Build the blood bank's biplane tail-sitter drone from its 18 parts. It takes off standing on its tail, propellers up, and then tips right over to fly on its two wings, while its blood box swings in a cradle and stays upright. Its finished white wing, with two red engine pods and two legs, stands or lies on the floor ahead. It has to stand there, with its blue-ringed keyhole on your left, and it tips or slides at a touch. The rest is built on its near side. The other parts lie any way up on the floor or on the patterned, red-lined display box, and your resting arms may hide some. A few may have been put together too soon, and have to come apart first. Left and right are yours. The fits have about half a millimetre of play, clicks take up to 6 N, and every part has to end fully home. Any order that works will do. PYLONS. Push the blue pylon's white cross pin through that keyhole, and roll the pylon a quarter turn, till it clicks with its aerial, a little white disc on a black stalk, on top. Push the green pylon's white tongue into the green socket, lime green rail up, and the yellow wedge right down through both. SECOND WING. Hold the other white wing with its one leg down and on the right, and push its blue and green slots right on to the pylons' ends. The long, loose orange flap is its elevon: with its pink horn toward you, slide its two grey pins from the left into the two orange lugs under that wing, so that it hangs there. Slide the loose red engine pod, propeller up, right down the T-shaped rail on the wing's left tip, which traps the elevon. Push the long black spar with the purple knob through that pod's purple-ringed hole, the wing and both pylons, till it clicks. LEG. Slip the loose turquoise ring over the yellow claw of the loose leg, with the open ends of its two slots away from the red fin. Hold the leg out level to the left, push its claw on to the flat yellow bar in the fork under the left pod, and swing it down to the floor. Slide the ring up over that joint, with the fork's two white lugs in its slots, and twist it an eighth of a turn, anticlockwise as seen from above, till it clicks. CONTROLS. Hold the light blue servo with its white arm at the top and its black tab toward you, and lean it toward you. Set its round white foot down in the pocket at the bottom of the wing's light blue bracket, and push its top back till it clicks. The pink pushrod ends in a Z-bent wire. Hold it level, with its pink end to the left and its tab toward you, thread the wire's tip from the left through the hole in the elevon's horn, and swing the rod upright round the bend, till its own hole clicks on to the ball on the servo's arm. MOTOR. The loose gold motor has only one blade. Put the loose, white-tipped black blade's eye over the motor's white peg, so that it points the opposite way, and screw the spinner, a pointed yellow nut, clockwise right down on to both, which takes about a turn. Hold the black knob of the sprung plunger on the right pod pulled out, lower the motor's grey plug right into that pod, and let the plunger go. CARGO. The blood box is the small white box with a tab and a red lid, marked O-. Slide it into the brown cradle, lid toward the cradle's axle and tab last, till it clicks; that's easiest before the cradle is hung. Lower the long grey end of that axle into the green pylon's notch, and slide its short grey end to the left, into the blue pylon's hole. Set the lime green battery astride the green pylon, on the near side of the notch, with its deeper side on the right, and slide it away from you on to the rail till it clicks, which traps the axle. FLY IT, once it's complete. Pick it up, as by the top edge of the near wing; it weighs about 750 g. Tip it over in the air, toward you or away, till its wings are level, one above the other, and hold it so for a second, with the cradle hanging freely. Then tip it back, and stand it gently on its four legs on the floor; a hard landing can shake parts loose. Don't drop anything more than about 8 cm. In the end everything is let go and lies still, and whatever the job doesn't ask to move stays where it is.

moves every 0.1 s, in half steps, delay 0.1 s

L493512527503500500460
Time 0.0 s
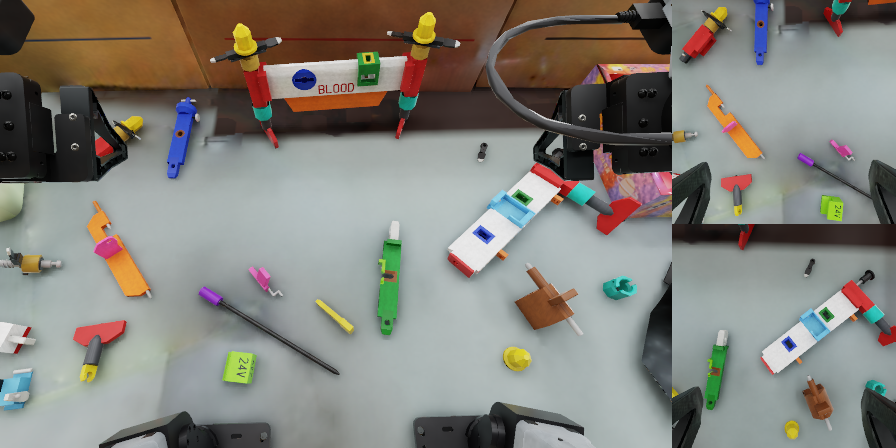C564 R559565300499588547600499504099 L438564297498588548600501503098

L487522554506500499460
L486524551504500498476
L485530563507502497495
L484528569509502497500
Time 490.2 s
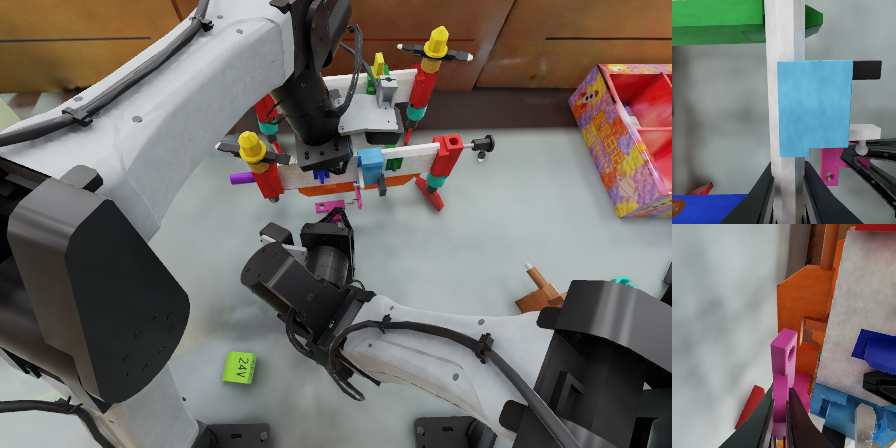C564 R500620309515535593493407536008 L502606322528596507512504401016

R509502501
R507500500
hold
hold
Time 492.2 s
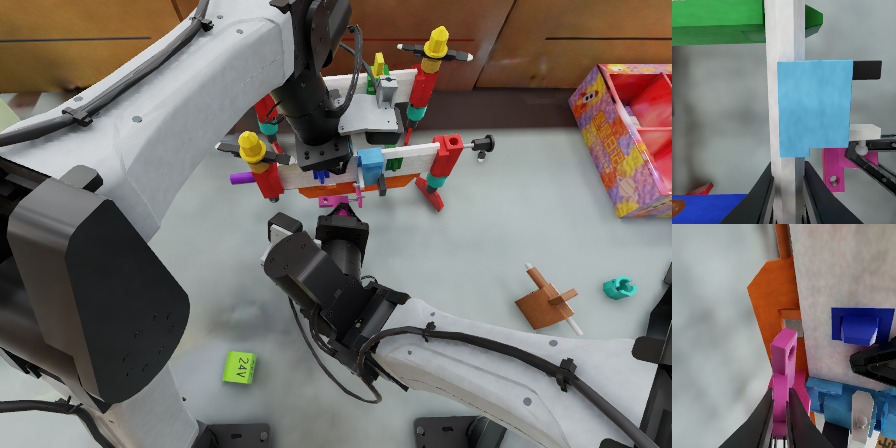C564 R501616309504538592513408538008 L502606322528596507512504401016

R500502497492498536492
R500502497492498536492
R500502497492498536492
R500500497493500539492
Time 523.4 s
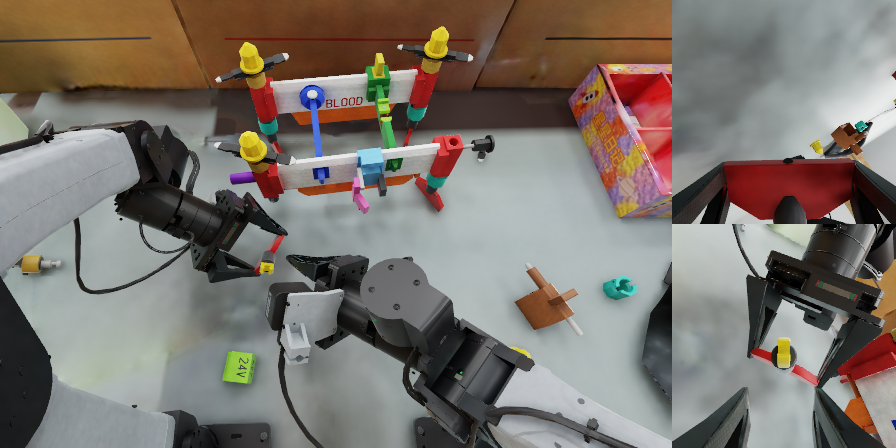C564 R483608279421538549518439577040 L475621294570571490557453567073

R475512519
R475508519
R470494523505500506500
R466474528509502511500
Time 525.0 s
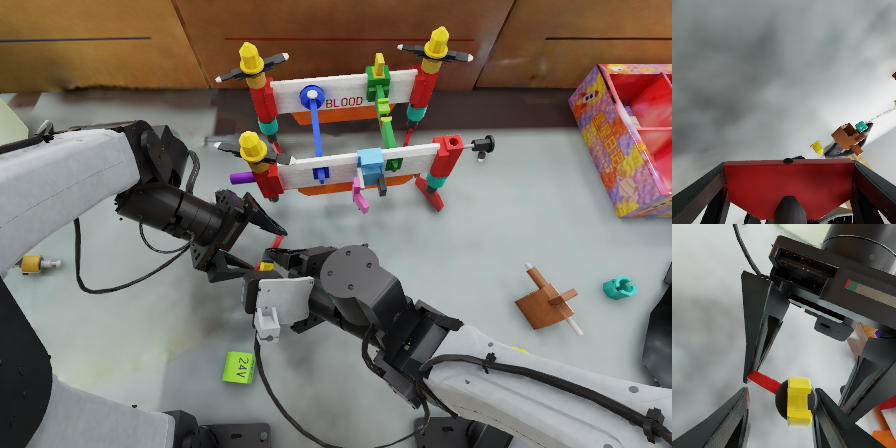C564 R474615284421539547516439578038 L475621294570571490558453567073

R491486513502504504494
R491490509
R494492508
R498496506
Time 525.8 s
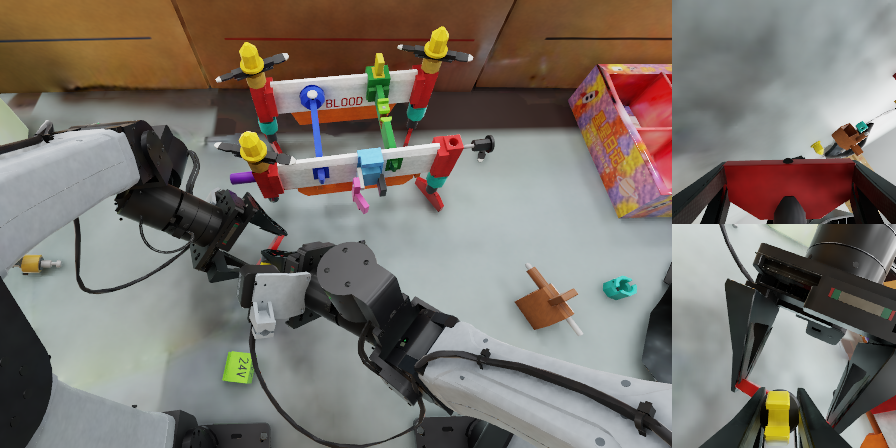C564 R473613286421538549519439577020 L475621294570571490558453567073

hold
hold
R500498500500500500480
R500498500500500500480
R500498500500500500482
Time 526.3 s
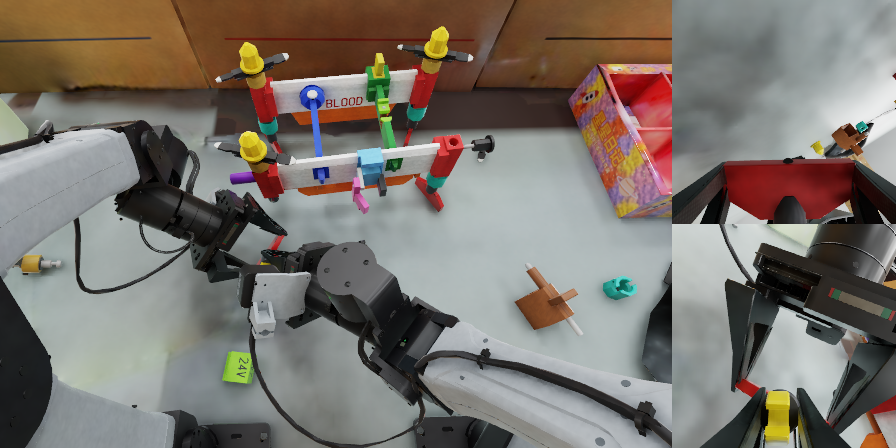C564 R473613286421538549519439577019 L475621294570571490558453567073

R500498500500500500482
R500498500500500500482
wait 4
L501500498500500497518
L501500498500500497518
L501500498500500497516
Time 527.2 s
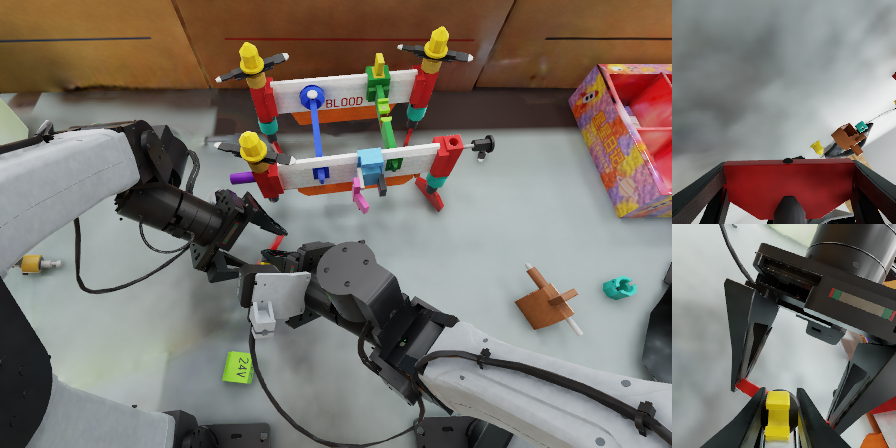C564 R473613286421538549519439577019 L476621294570571490557453567081

L500502497
L498504496
L498504496
L483492500499500504500
L469478503
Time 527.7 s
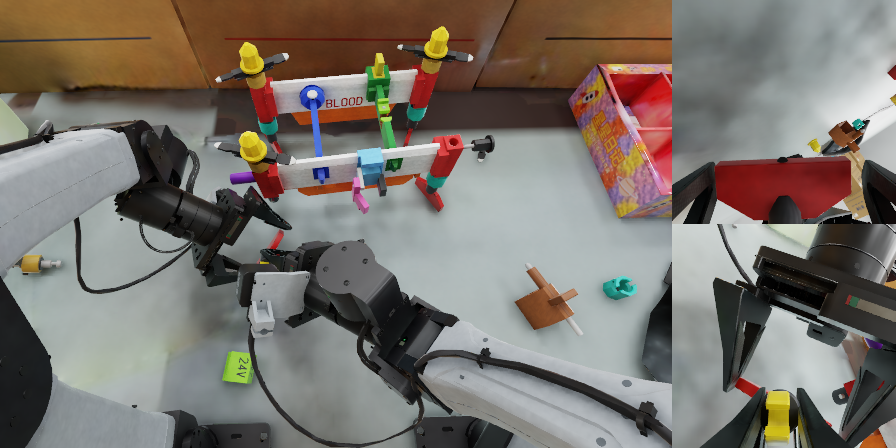C564 R473613286421538549519439577019 L476620294571570490557451567089

L459468503
L454464500
L468478490494502505500
R501504498 L483492483492504504500
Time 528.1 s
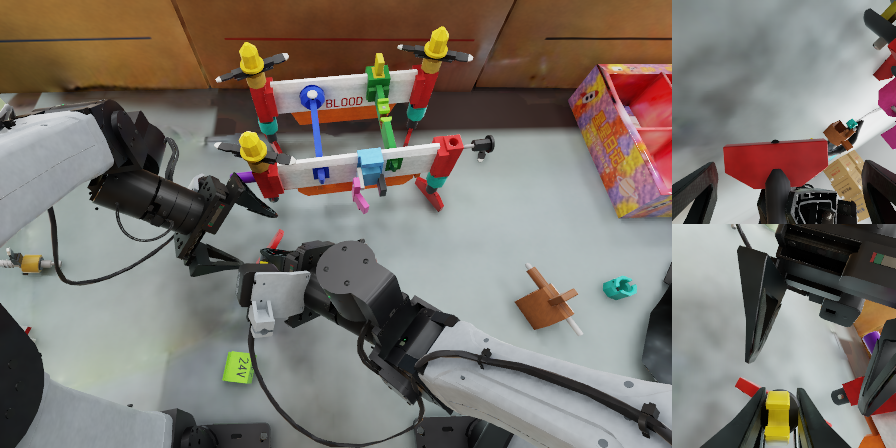C564 R473613286421537549519439577019 L471615297571570494556449566089

L491502481492504504500
L493504485492502504500
R501504498 L492504490493500503500
L493504493495500504500
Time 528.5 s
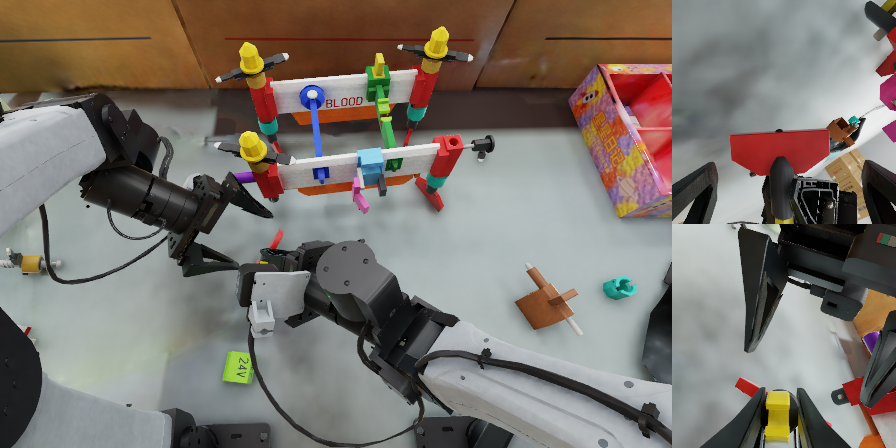C564 R473613286421537549519439577019 L470614296571570492557451566089

L495504494
L495502497
L497500498
hold
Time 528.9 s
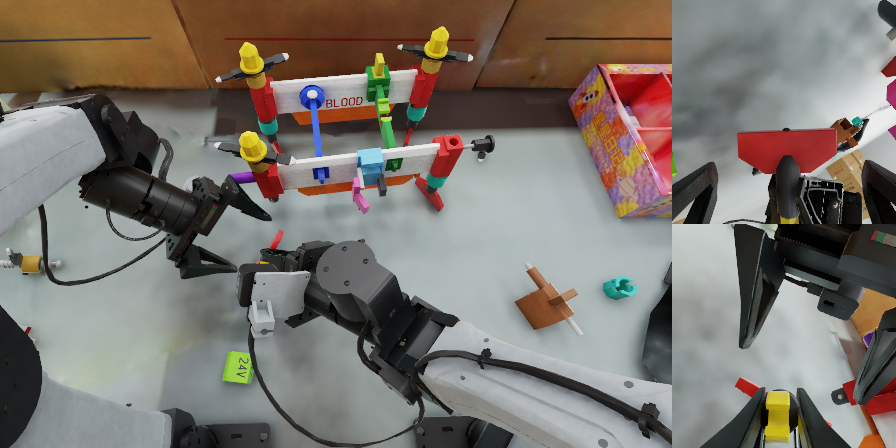C564 R473613286421537549519439577019 L469614295570571490558453566089

hold
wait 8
R502506501491500506490
R504512501483500510490
R506518499470498518490 L505496489507508505460
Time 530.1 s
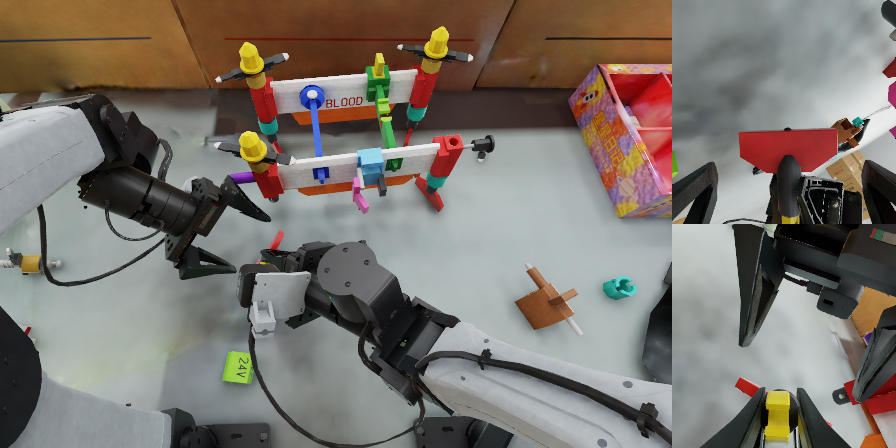C564 R473613286421537548519440578019 L469615295569571490558453567089

R507524497461496521490 L510490478513516509460
R507522493456494525490 L513486460524526514460
R505520486454492527490 L518484447531534519479
R503516482453492528490 L516488443534538521490
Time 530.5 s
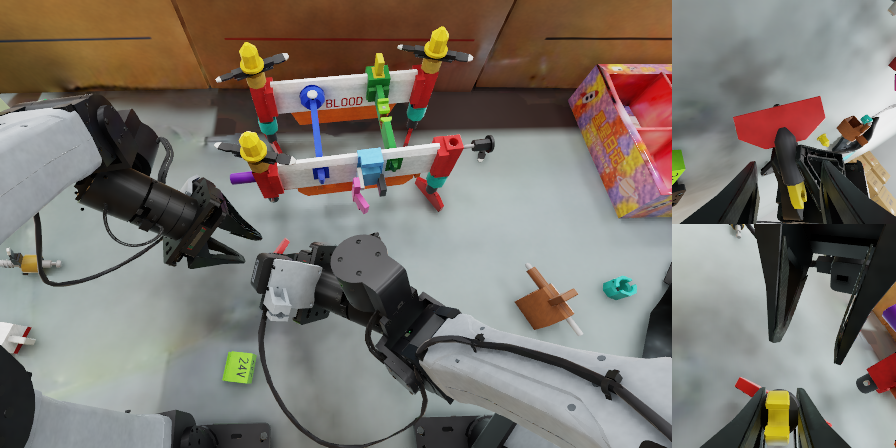C564 R475616286417538542524457587019 L470613291566575490564451560035

R504514481452492527490 L509492448533540523500
R505510482452492527490 L504500452534540524500
R508508481453492526490 L503502451534540524500
R510508478453490526490 L498506450537542524500
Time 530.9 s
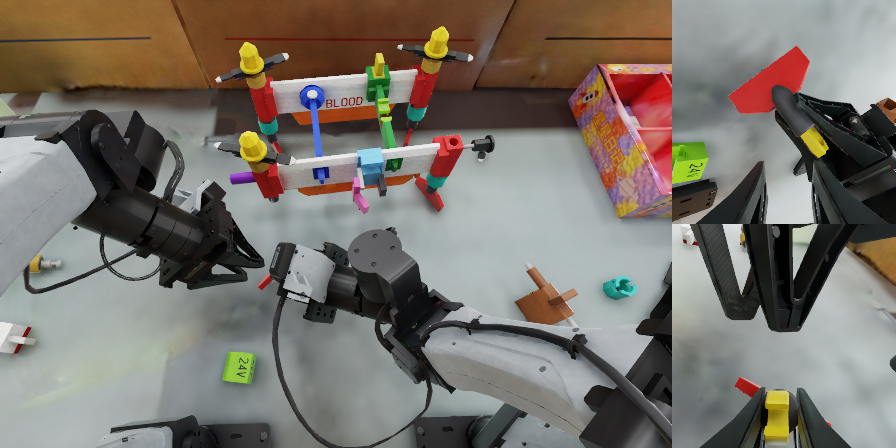C564 R477619284412536532527481594019 L472609282556582492578451539030

R510508475452490523490 L496506453537542524500
R511506474452490523490 L493510458539542525500
R513504475452488523490 L491512460538542526500
R512502476457490519490 L489516463539542525500
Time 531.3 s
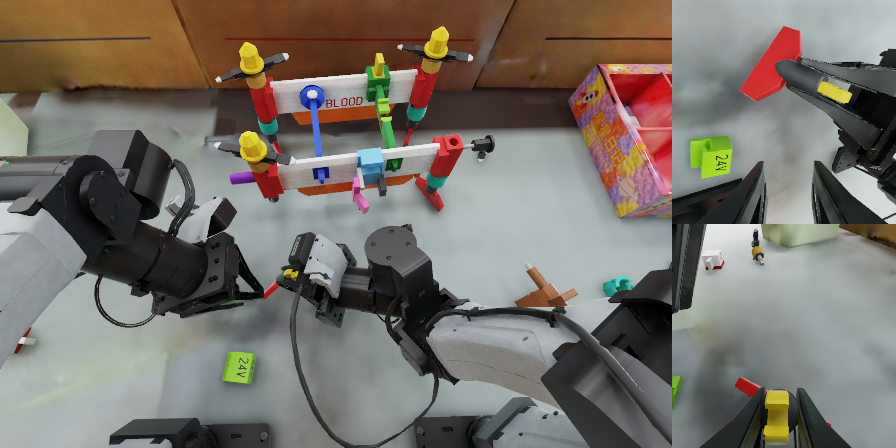C564 R479620282408532523526506596019 L473609273546589496588455514030

R510502478464490516490 L486516468539540525500
R505498482478492511490 L484520474539540525500
R504500488485494507490 L485520480539540527500
R502500494491496503490 L489526492541540526500
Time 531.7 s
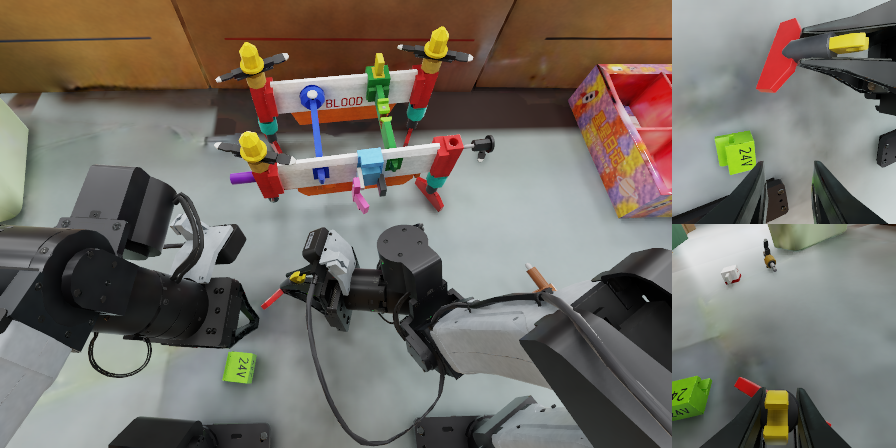C564 R481620280405528515522523595019 L472610265536593504593465489030

R501502496494496501490 L491528506541540526500
R502504497 L493530517542538524500
R503506500 L494526525544536524500
R503506500 L497522529547534523500
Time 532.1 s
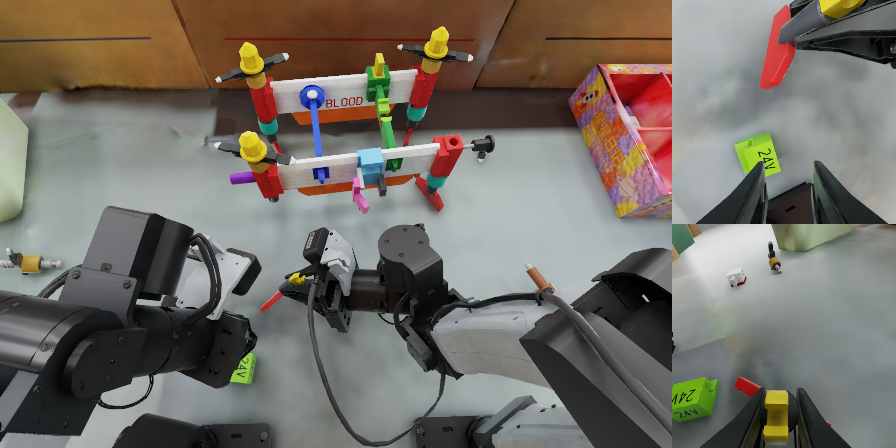C564 R481619280405527514521525595019 L471614262527595513592479466030

R503506500 L498520535548534522500
L501514537547530520500
L503512538543528518500
L504508539543526515500
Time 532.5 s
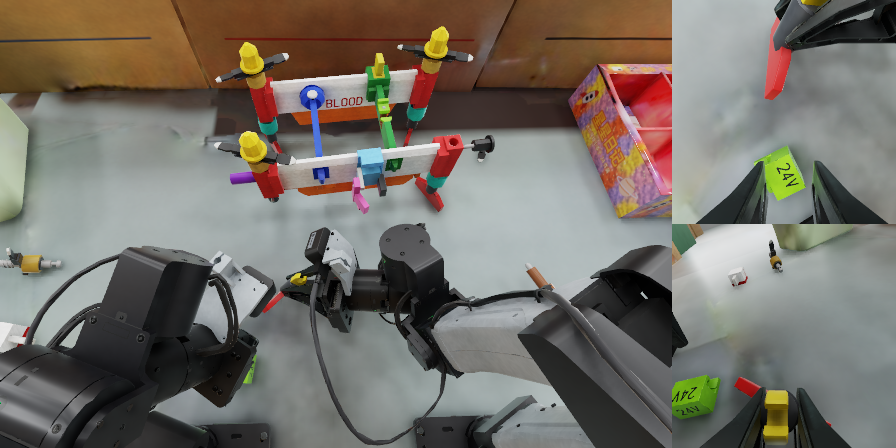C564 R481620279405527513520526594019 L471617262521594527585496448030

L506506541544524514500
L509502540545524512500
L511500540544522511500
L513496541545520509500
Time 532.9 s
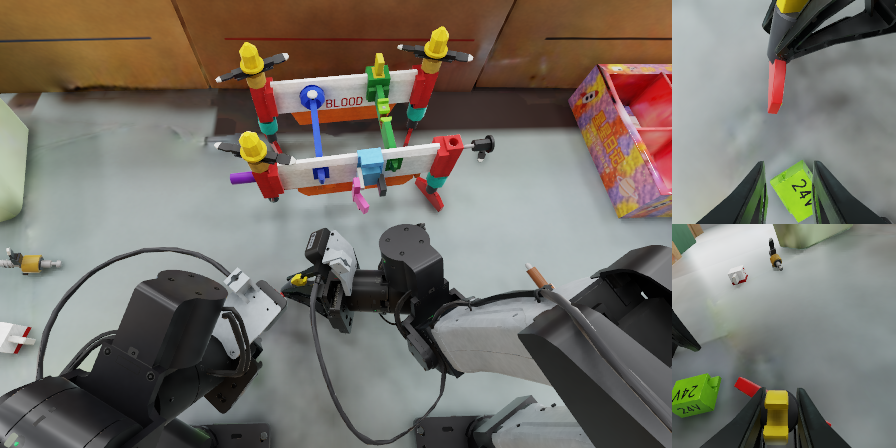C564 R481620279405528512520527594019 L471620264519590538577510437030

L513494541543520508500
L512492538540516506500
L514490536534512504500
L512488532526508501500
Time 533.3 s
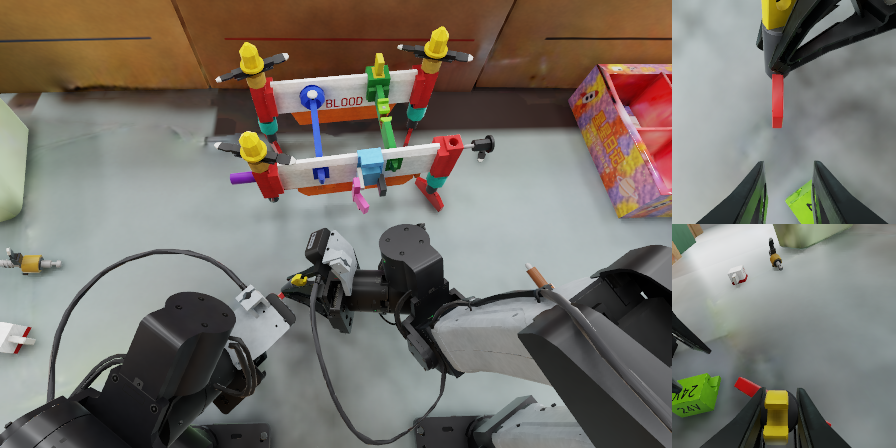C564 R481620279405528512520527594019 L472621266520585549569523432030

L511488530520504499500
L509488526518502498500
L508488523517500497500
L510490521515500496500
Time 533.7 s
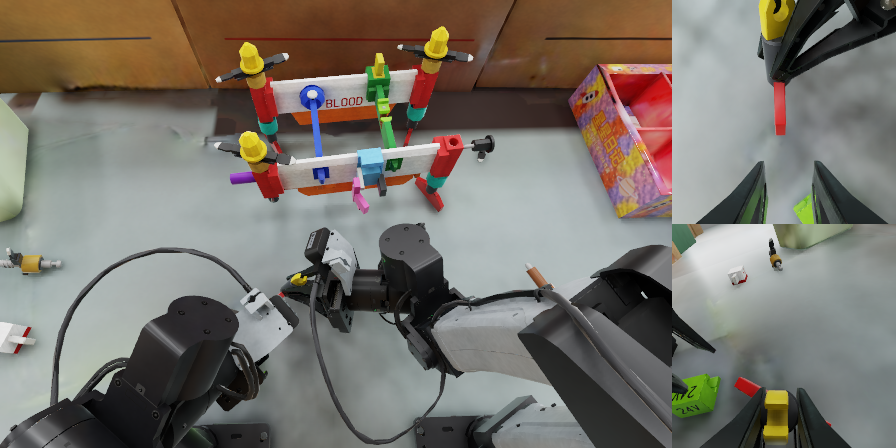C564 R481620279405528513520526594019 L472621267519583552567527431030

L510490521513500495500
L509490519511500495500
L507490515509500497500
L505492511507500497500
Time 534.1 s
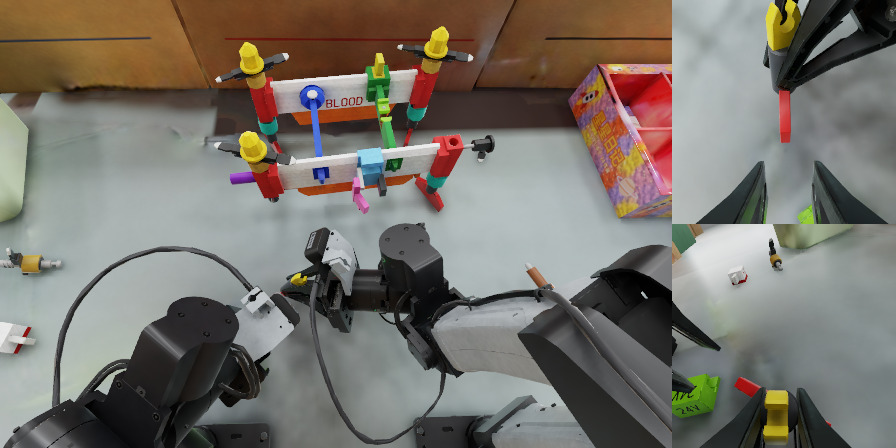C564 R481620279405528513520526594019 L473620268520581555568529432030

L504496505
hold
hold
hold
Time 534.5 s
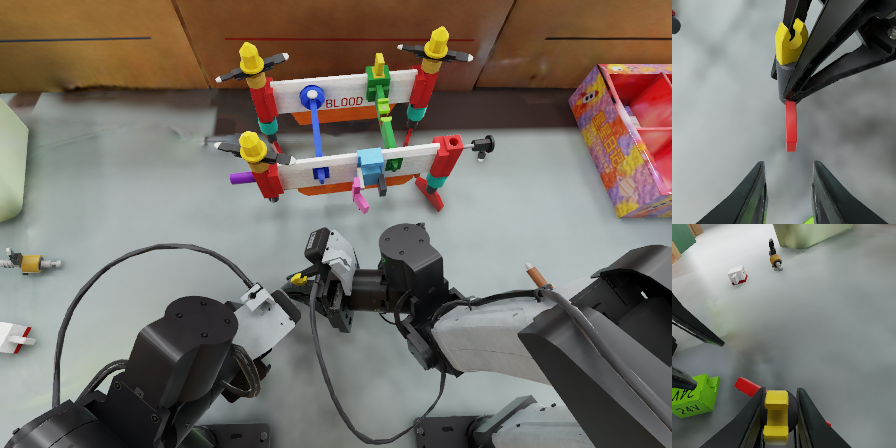C564 R481620279405528513520526594019 L473619270521579557568531433030

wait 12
L500512503
L503524507
L505528513
L510522521
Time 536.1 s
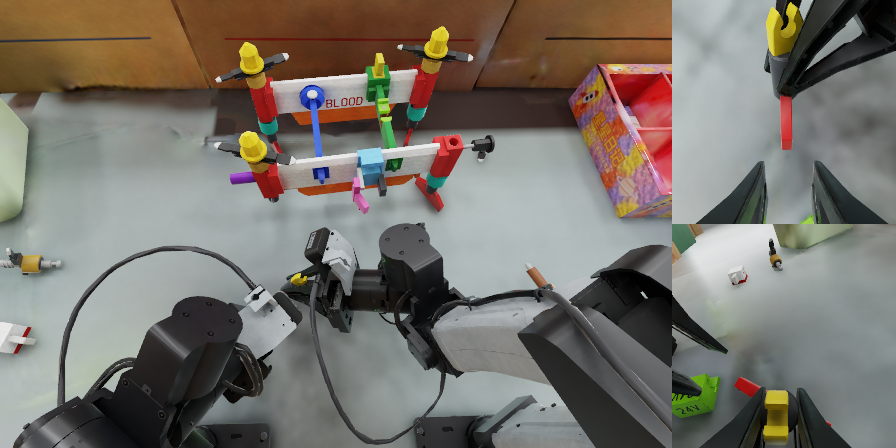C564 R481620279405528513520526594019 L473623269520581555567530432030

L512510525506502495500
L511500522507502493500
L512498521507502493500
L513500519507502493500
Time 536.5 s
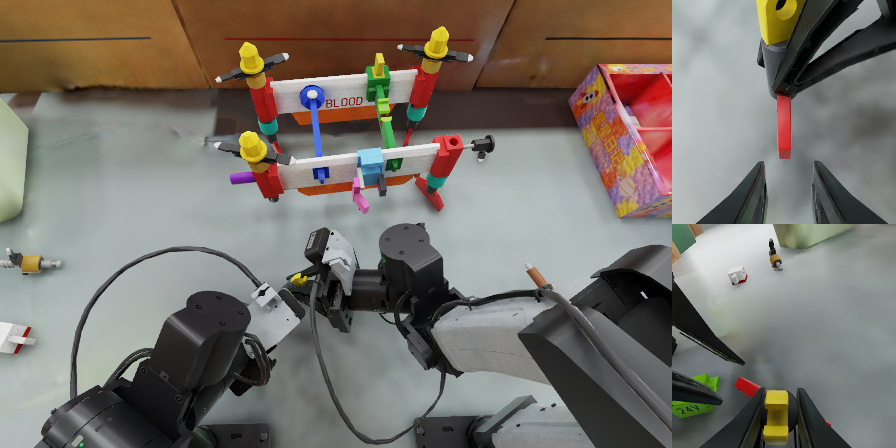C564 R481620279405528513520526594019 L473626271519581555568530433030

L511506520506502495500
L511508520505502496500
L509500519505502496500
L509496516506502495500
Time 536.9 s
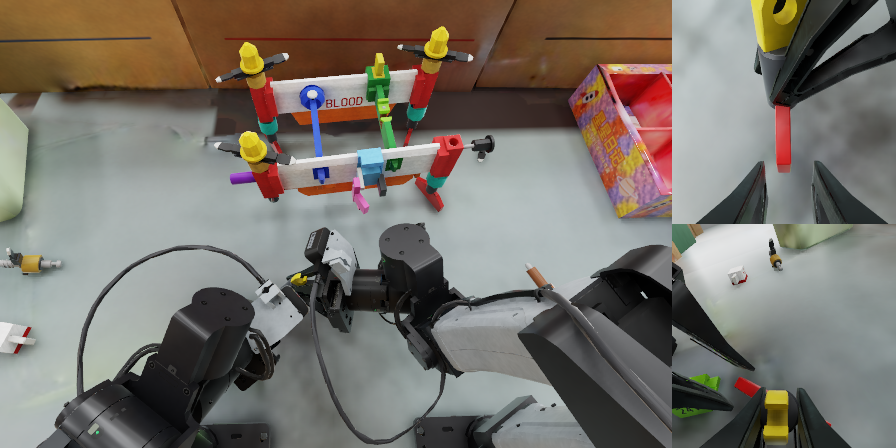C564 R481620279405528513520526594019 L474628272519581555567530433030

L508492513506502495500
L506492509506502495489
L506492509505502496489
L504494508505502496494
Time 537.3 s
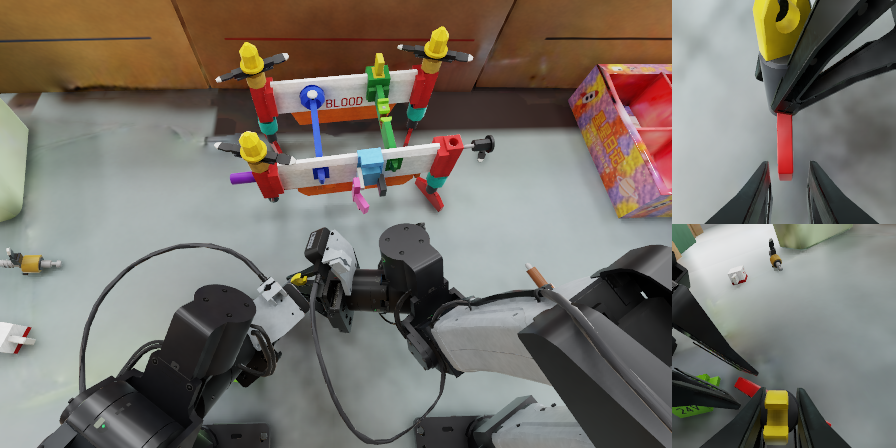C564 R481620279405528513520526594019 L474628273520581556567530433022

L504494508
L502496504
L503496502
L502498501500500500489
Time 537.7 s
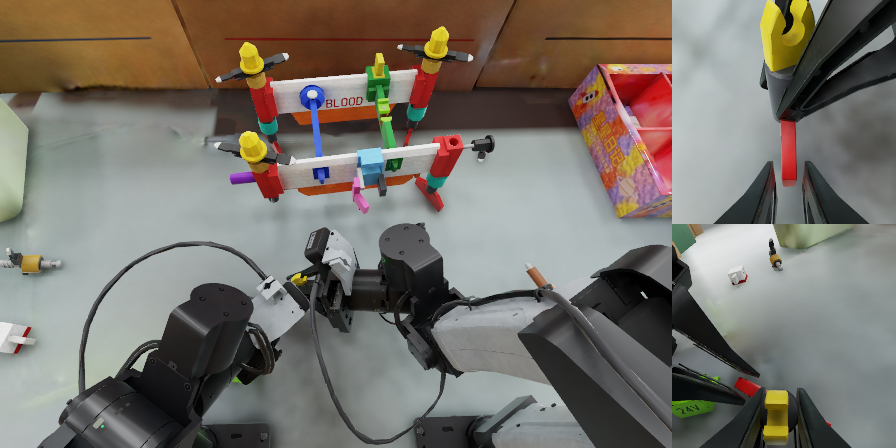C564 R481620279405528513520526594019 L475627274521579557567530433019

L500500500500500500489
L498500499500500500495
hold
hold
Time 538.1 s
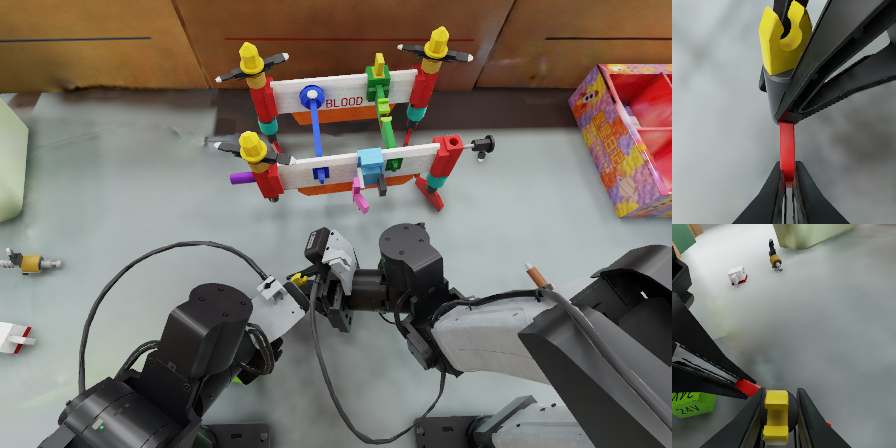C564 R481620280405528513520526594019 L475627274522579557567530432008

hold
L498502499499498502492
L498502499499498502492
L498502499499498502493
L500502497500500500493
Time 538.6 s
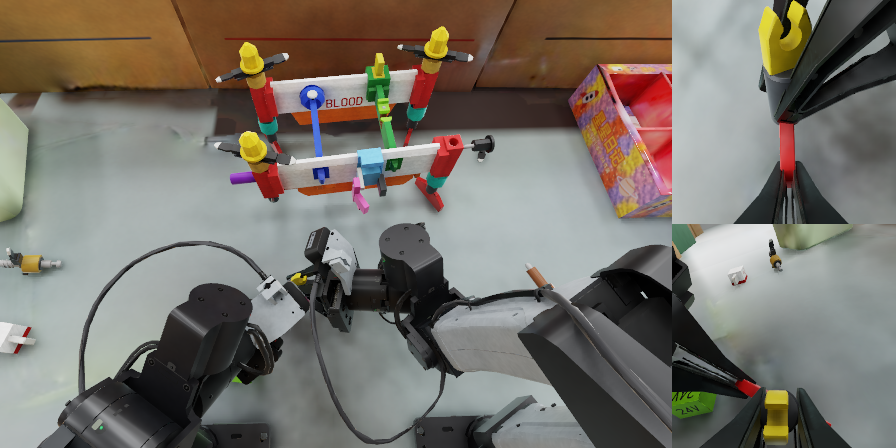C564 R481620280405527513520526594019 L475627274522579557567530432007

L498502499500500500493
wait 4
R500500500500500500518
R500500500500500500518
R500500500500500500516
hold
L502496501
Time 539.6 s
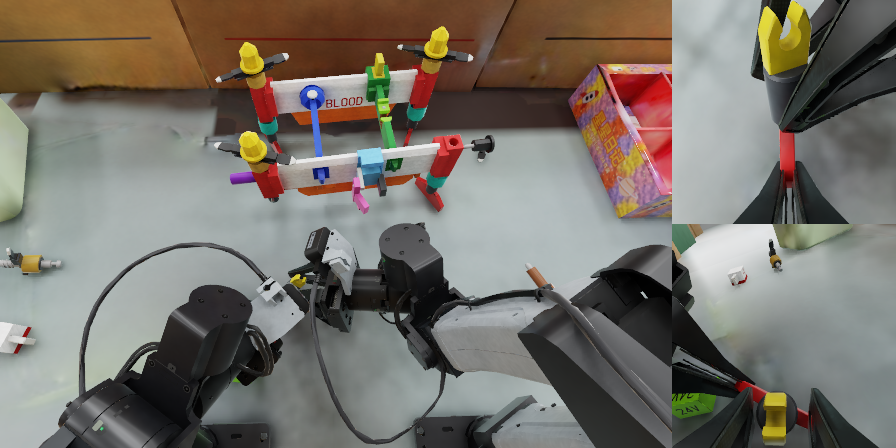C564 R481620280405527513520526594036 L475628274522579557567530432007

L502496501
R516496499 L502496501
R531492495 L503496502
R527492492 L503496502
R530490482 L502496501
R529494479
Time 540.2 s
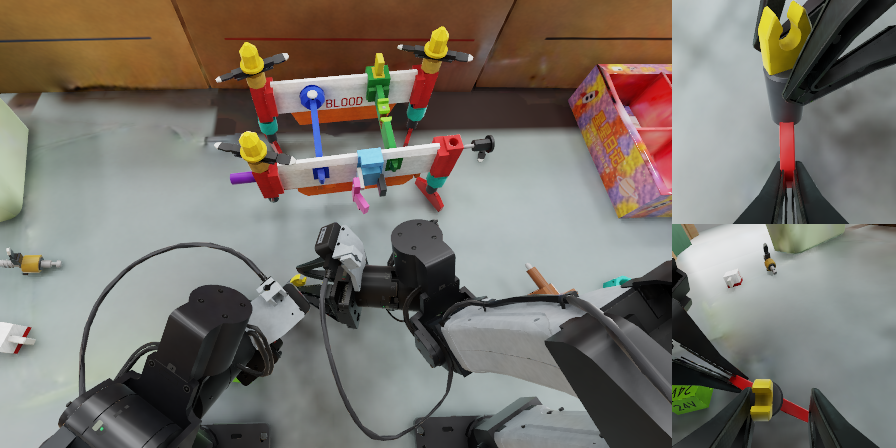C564 R485618281405527515522525594036 L475628274522579557567530432007

R532496478496496499500
R522500479497496498500
R519504477494494498500 L500496503
R517504475494492498500 L500496503
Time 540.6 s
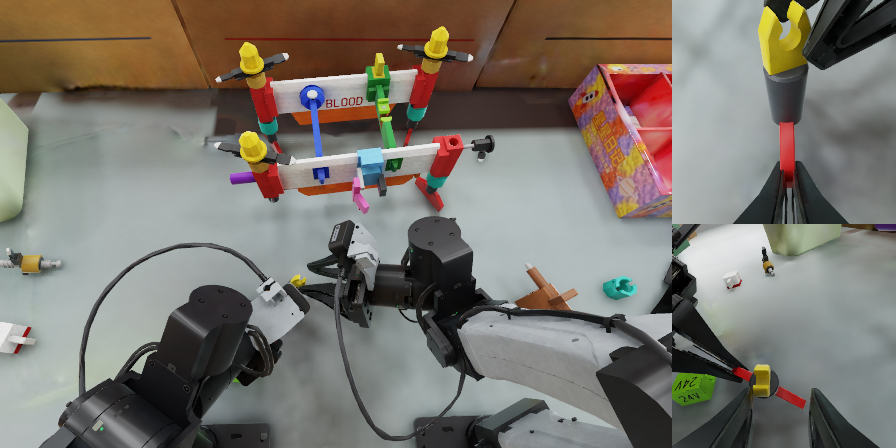C564 R488617281405527516523524594036 L475628274522579557567530432007

R520502478496494499500 L500496503
R519500477496494499500 L503496502
R517500475496494499500 L503496502
R516502474494494501500 L500496503
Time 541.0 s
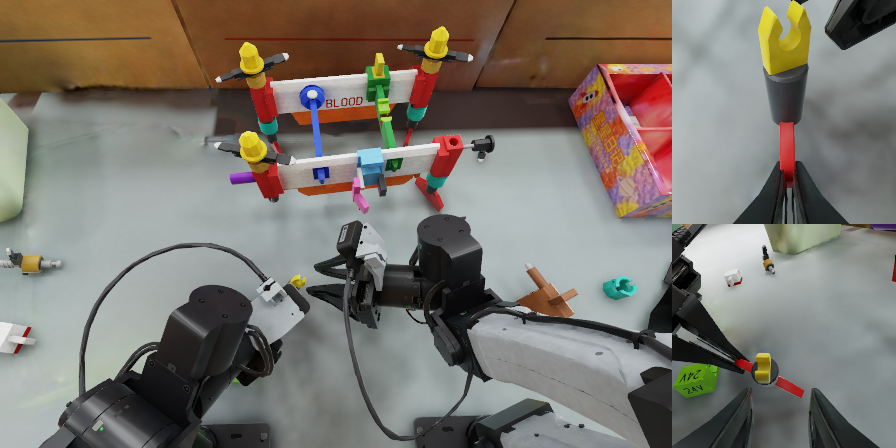C564 R491616281405527516523524594036 L475628274522579557567530432007

R512504476494494501500 L500496503
R506506477493494500500 L500496503
R502502480494494501500
R501500481497494500500
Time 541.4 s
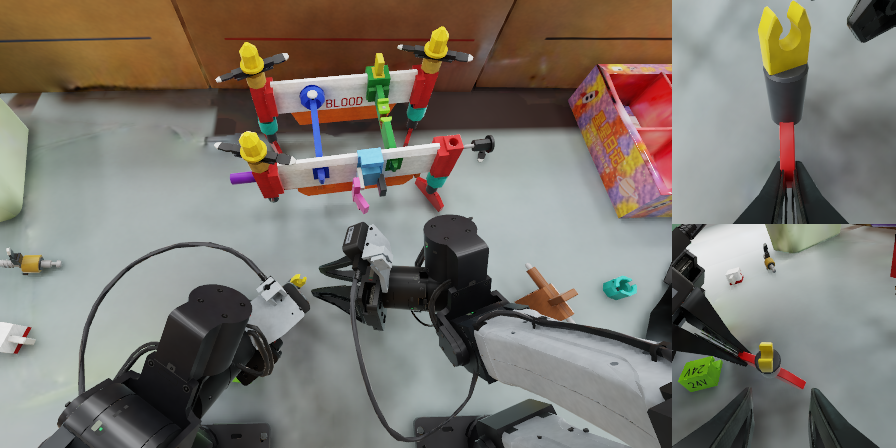C564 R493616280405528515523525594036 L475627274522579557567530432007

R501500484497494500500
R501500484
R500500486
R501502491
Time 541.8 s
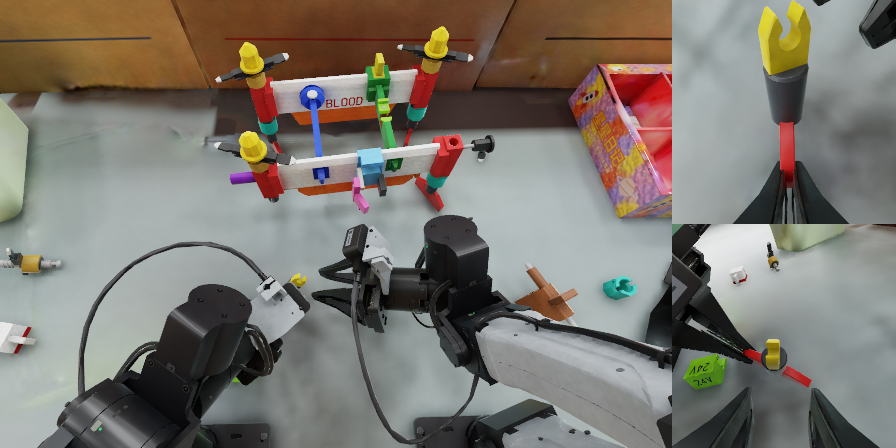C564 R493616279405528514521525595036 L475627274522579557567530432007

R502502494
hold
hold
hold
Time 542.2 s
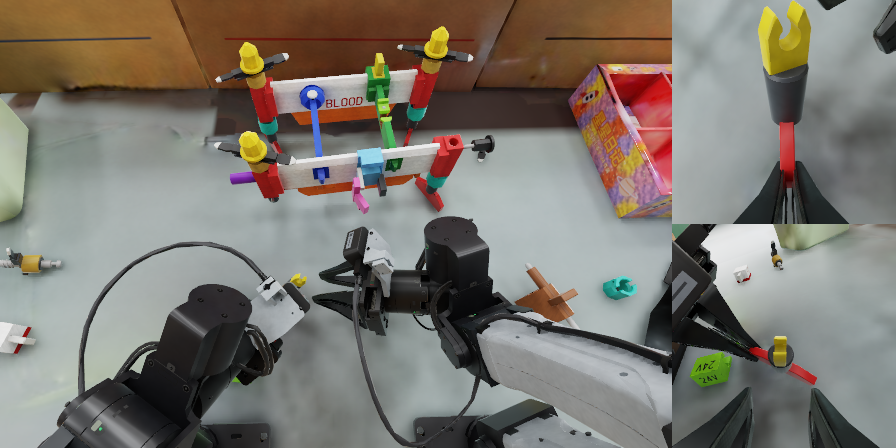C564 R493616278405528512520526595036 L475627274522579557567530432007

hold
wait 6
R501498508498504499519
R504494515498506496519
R510490524496510495509
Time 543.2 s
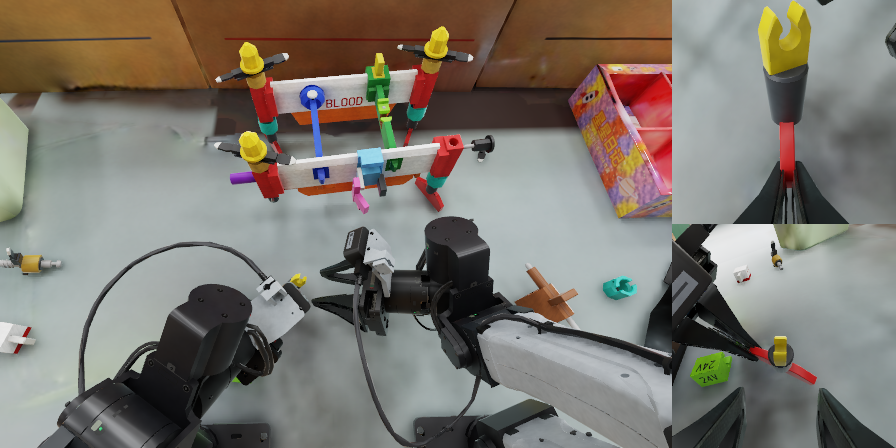C564 R493616278405528512520526594050 L475627274522579557567530432007

R512484535496512492500
R513482544495514489500
R515482542495516489500
R518486537494516488500
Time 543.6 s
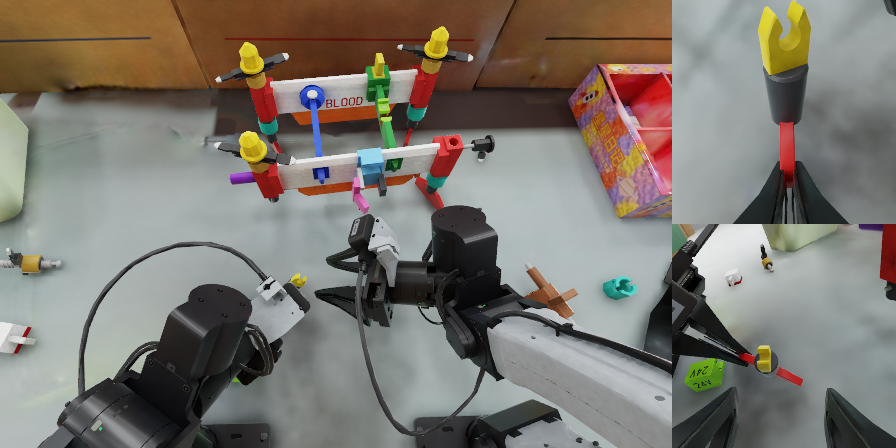C564 R495613282406530516525527593054 L475627274522579557567530432007

R520486534492516487500
R522482535490518486500
R523478533490518486500
R524478529490518486500
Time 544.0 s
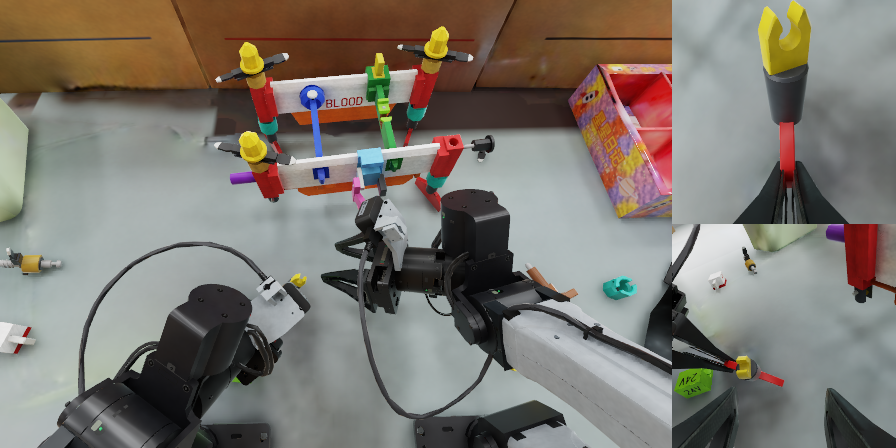C564 R498610286409535522533528590054 L475627274522579557567530432007

R526480526490518486500
R530478521489518485500
R531476519489516485500
R531474515490516486500
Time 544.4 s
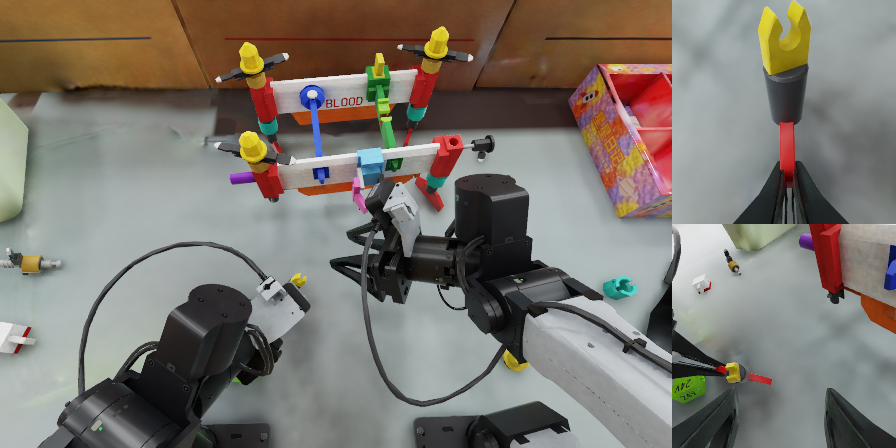C564 R501606290413540528541530586054 L475627274522579557567530432007

R532474510490516486500
R534476504489516485500
R535472502487518484500
R539486515479526485500
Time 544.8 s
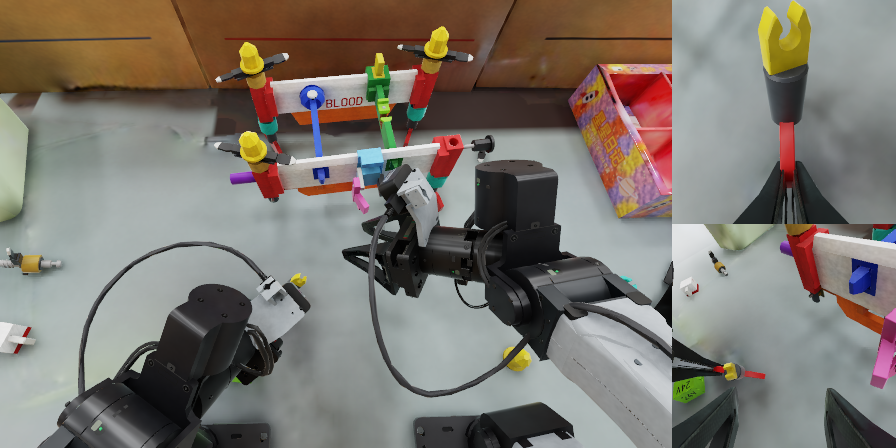C564 R506601291417546533549531582054 L475627274522579557567530432007

R541504526472532488500
R545518534465540488500
R547522540461544490500
R548518543462546491500
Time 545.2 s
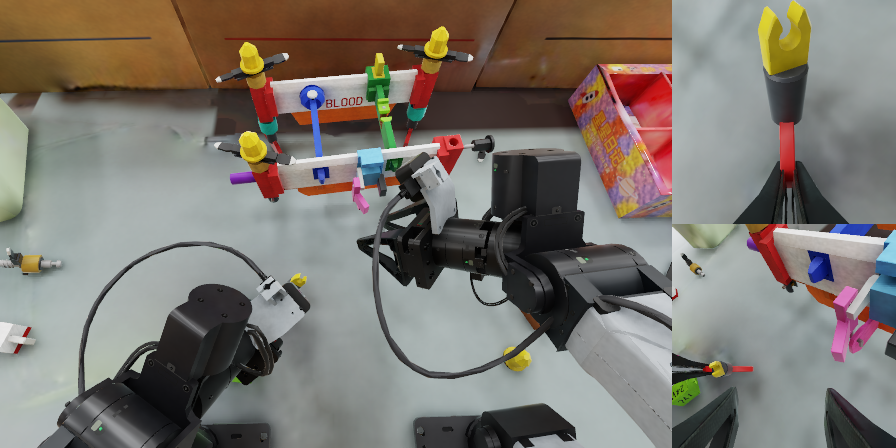C564 R511601294425554538562536570054 L475627274522579557567530432007

R550516544464548492500
R552516541466550493500
R555516541466550493500
R557516537466550493500
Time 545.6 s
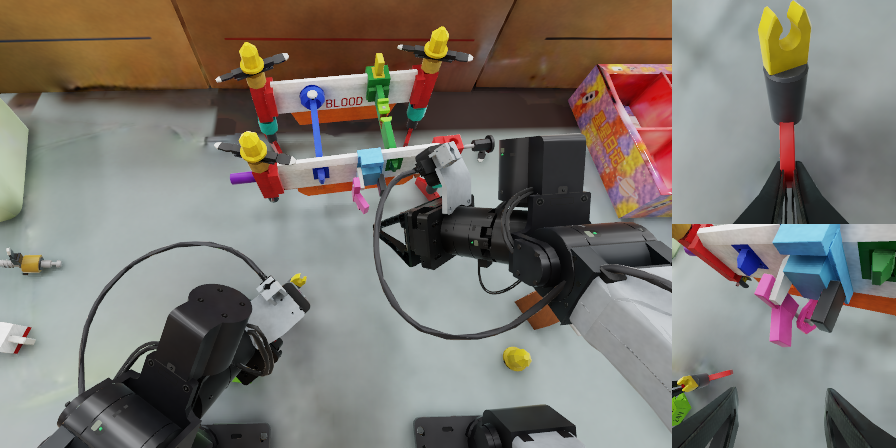C564 R518604300436564542576544548054 L475627274522579557567530432007

R557516537467550492500
R556514532471550492500
R551512528473544493500
R546510525477540494500
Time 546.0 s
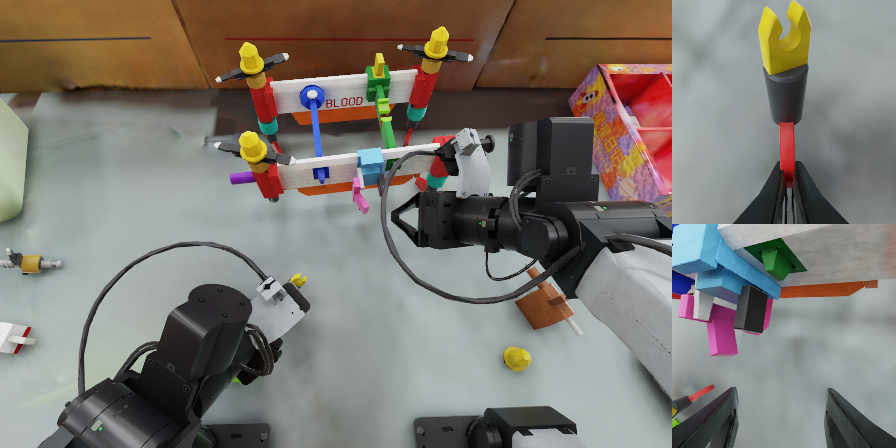C564 R526607305447572545585547524054 L475627274522579557567530432007

R532504520485528494500
R527504517488524496500
R525502517489522495500
R526500518491522496500
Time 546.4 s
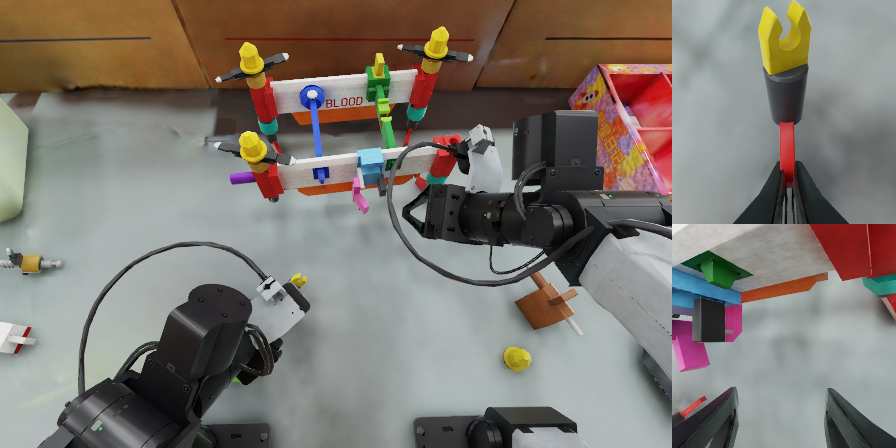C564 R530609306454577545588547509054 L475627274522579557567530432007

R526500518491522496500
R526500518491522496500
R526500518491522496500
R520498517493516495500
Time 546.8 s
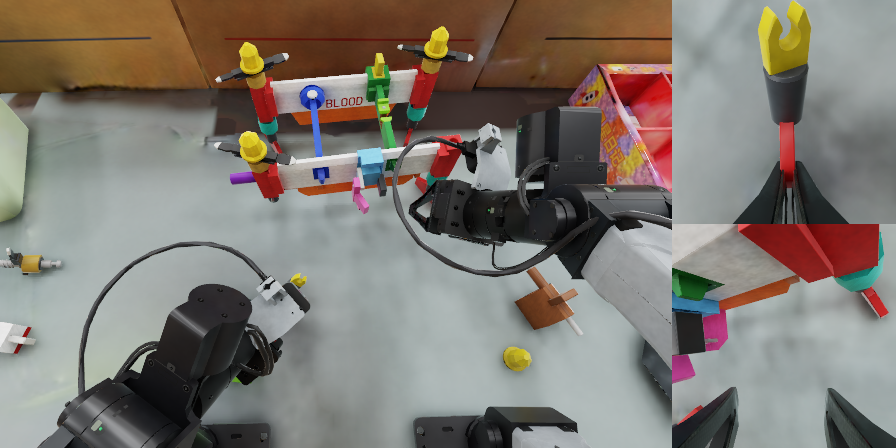C564 R533610307459579545588547499054 L475627274522579557567530432007

R514496515495512497500
R511496512498508496500
R510496514498506496500
R508496513498506496500
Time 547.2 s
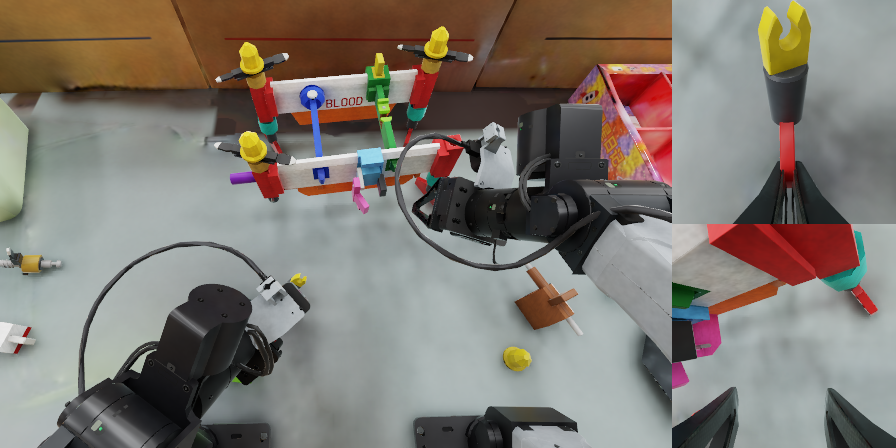C564 R534610308460580545588546495054 L475627274522579557567530432007

R508494513500506497500
R508496510
R505498506
R502498504
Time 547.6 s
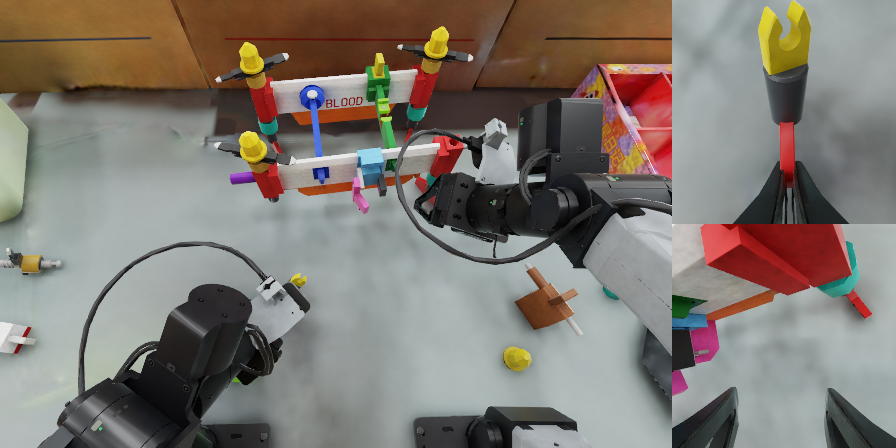C564 R535610309462581545589545493054 L475627274522579557567530432007

hold
hold
hold
R517504504492514497500
R536510508485528497500
